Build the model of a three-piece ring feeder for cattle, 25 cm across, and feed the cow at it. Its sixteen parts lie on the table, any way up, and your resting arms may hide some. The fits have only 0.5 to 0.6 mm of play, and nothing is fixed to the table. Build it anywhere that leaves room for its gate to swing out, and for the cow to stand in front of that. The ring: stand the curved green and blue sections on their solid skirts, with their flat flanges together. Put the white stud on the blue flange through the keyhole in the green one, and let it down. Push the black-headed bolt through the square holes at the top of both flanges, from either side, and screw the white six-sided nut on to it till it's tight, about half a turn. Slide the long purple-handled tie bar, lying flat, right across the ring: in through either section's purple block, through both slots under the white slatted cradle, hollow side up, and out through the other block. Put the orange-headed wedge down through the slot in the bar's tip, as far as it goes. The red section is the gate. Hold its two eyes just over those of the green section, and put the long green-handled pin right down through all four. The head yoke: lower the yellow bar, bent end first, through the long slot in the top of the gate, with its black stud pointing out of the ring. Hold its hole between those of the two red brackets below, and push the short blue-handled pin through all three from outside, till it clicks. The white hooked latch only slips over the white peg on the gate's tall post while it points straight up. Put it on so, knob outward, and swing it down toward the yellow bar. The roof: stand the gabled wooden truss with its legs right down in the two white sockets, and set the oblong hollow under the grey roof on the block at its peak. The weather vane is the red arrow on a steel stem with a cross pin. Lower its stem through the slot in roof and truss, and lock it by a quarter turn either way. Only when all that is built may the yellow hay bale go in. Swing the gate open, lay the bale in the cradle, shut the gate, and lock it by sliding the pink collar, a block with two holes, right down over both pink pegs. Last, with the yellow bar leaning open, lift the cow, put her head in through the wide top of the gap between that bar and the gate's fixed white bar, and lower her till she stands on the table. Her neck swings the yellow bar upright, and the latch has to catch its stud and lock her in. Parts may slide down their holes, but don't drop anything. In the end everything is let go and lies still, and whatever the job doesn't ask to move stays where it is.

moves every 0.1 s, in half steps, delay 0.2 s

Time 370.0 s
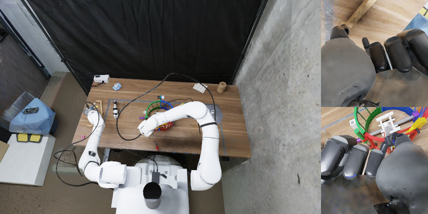C559 R487796387542535584570429495011e550692357 L364827427507600499413506550035e393766311

R498498500500500506491
R502496500501500518491
R502500496499500514491
R500502494
R496502496
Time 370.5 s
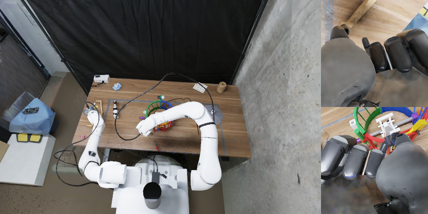C559 R487795388541536584572431494011e548692357 L364827427507600499413506550035e393766311

R496502496
R498502496
R498502496
R496502496
R498502496
R498500496
R498500496
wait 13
R500500504
R500500508
R501500512498502500492
R501498516
R501498512
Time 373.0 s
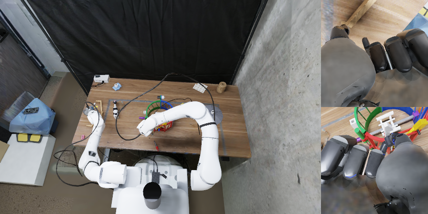C559 R486795388541537584572431495011e549692357 L364827427507600499413506550035e393766311

R500500506
R500500504
R500500504
R500500506
R500500506
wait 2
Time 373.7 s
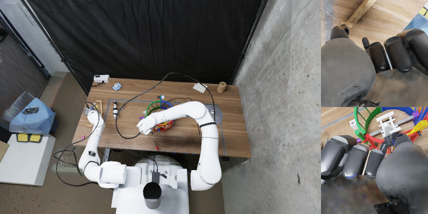C559 R486795389541537583573431495011e550692357 L364827427507600499413506550035e393766311

hold
R504500500500502510492
R508500500501502522492
R514500495501500530492
R516502493501500532492
R518502493500500534492
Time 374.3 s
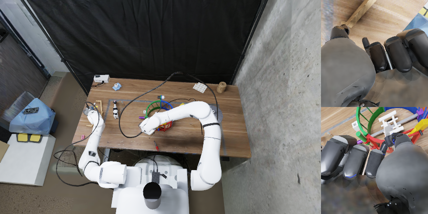C559 R487795390536541584581442494011e559693356 L364827427507600499413506550035e393766311

R518504493500502534492
R520504493500502534492
R518506493500502534492
R518506495500502534492
R518508493500502534492
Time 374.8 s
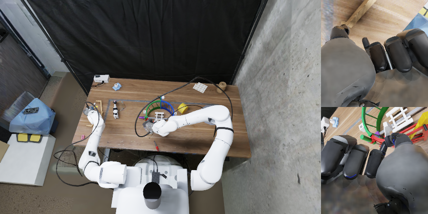C559 R489795390521549585595469494011e583699351 L364827427507600499413506550035e393766311

R518508493500502534492
R518508495500502534492
R518510495500502534492
R518512495500502534492
R516512497500502534492
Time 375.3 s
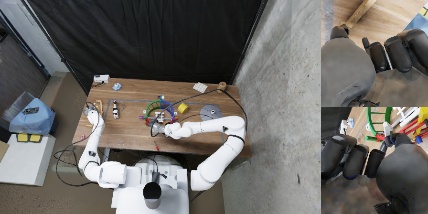C559 R492797389505551586600500495011e602709340 L364827427507600499413506550035e393766311

R516512497500504534492
R516514501500504534492
R514516499500502534492
R514516501502504534492
R514516501502504534492
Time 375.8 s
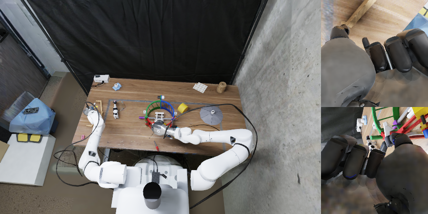C559 R494798389488550586595531495011e611721328 L364827427507600499413506550035e393766311

R512516501500502534492
R512516503502502534492
R510514504501502530492
R508516504501502528492
R504512504501502522492
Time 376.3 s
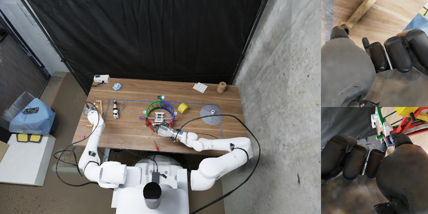C559 R496801388474543587581558496011e612732322 L364827427507600499413506550035e393766311

R504510504501502518492
R502504504500502510492
R502502504
R502500504
R502500504
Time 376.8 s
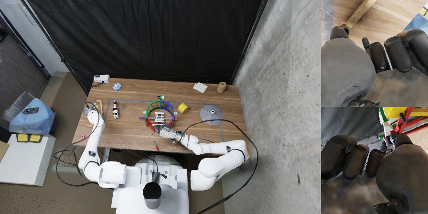C559 R496803388469538587573568496011e610738322 L364827427507600499413506550035e393766311

R502500506
R502500504
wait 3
R500500502500500500522
R500500502500500500522
R500500500500500500516
hold
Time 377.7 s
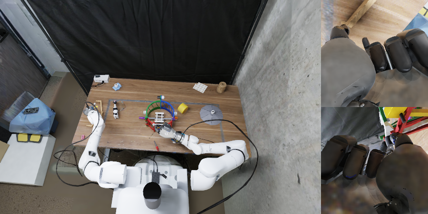C559 R496803389470538587573568495026e610739322 L364827427507600499413506550035e393766311

hold
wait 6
L500516500
L500534502502502498500
L504544500500502498486
L500540498498502498486
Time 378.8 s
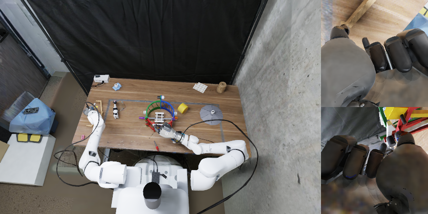C559 R496803389470538587573568495028e610738322 L364830428507600500414506550035e394766311

L502530498500502498494
L502522500
L500520498
L500520498
L500514500
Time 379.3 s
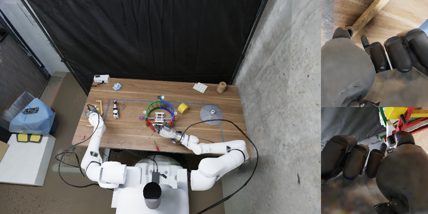C559 R496803389470538587573568495028e610738322 L364837428508600500414507551022e396768311

L502514500
L502514500
L504514500
L504508500498500500478
L502504500500500500478
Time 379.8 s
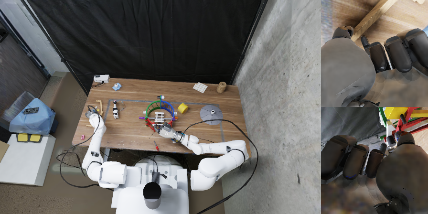C559 R496803389470538587573568495028e610739322 L364840428508600500414507551022e397769312

L502502500500500500493
L500502500500500500493
L500502498500500500493
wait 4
R509488476 L504474498
R518474449 L510444496498502498493
R516480463 L502450502
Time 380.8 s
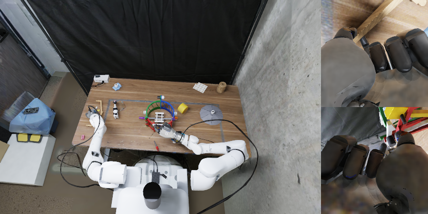C559 R497802387469538587573568496028e611737321 L365840427509600499414508551009e396769311

R505468480486500507516 L520438495502508498493
R497452484474498511516 L551426478498514490493
R494448490475496513509 L557424477498516490493
R492458500479496513500 L549442480498516492493
R494468506478496511500 L551456478498516490493
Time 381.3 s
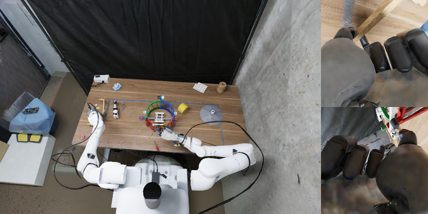C559 R498794379465549580569571486043e616732315 L375825424515599496420515558009e391766307

R496478506488498507500 L529470487500510494493
R496478508490498506500 L531472487498510494493
R494478506482498511500 L547470480496516490493
R492472508480496511500 L557462479497520488493
R496480508488498507500 L529474487500512494493
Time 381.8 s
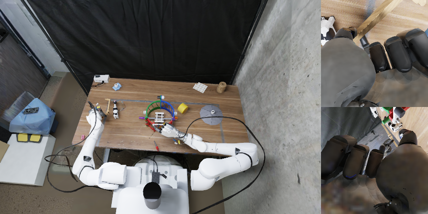C559 R496789379459558570563574476043e618728314 L387818419523597490429524566009e387763302

R496480508488498507500 L533476486498512492493
R494480506480498511500e497480514 L549472480495516488493
R492474510480496511500e497478518 L555466479497520488493
R492478510480496509500 L553466480497520488493
R492476510478496511500 L557468477495522486493
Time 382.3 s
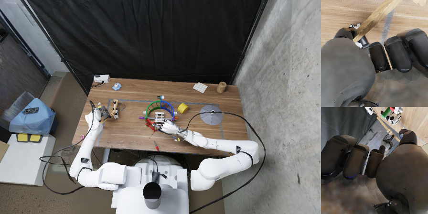C559 R494784380452565559557574465043e617724316 L400812414532593483442533574009e385761300

R492476510480496511500 L551468480497520486493
R493476512480496511500 L549468482497520486493
R493474512478496511500 L555468479495520486493
R493474512480498511500 L553470484497518486493
R491474512482498509500 L553466486497518486493e490482506
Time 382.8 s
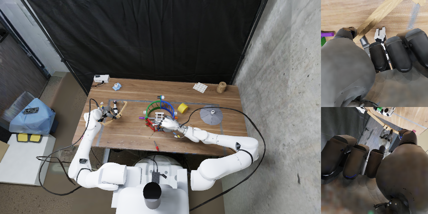C559 R492780381443570542551571451043e616722319 L414805407540587472462544581009e384760299

R488474511480496509500 L557466481497520486493e486478511
R491474512482496509500 L549470484498520490493
R485484515488498507500 L553472482497520488493
R479492515492500504500 L559470479495520486493
R475496513492498504500 L559470481495520486493e493482516
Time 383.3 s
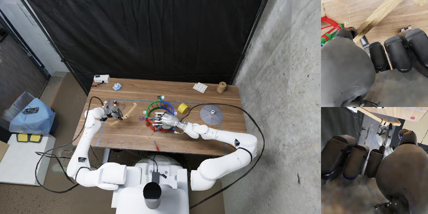C559 R489774383436571529546566441043e615720323 L429798402545580462482551584009e383757301

R484500509 L561470481497520486493e489476517
R494500506 L555472481498518490493
L559472479497518488493
L540480488500512492493
L542482488500512492493e493482512
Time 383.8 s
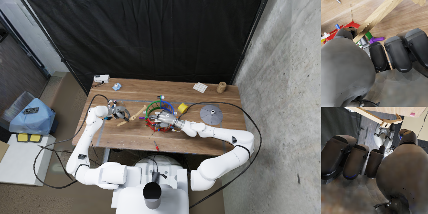C559 R486774384434571526546565439043e612720327 L444792396548572450503555583009e382755304

L557480479498514490493e493478516
L555484479498514494493
L549490482498512494493
L545492486500510494493
L539496486500508496493e498492510
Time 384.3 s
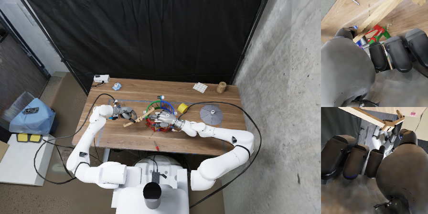C559 R486773385434571526546565439043e612720327 L456788391548567444515557581009e383754307

L532496489500506496493e494486508
L512500495
L510500498
L514500495500502500493
L516500495
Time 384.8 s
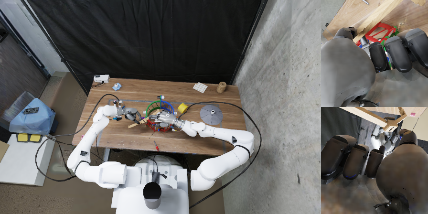C559 R486773385434571526546565439043e612720327 L463788389548565441521557580009e383753309

L516500497500502498493e496492506
L516500497e496490504
L512504495500504500493
L510502496
L504498500
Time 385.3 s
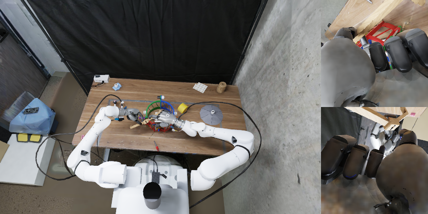C559 R486773385434571526546565439043e612720327 L467789387548564440523557579009e383753310

L502498502
L500498500
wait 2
R488514503500502498500
R476528507498504496500
R468534505496504496500
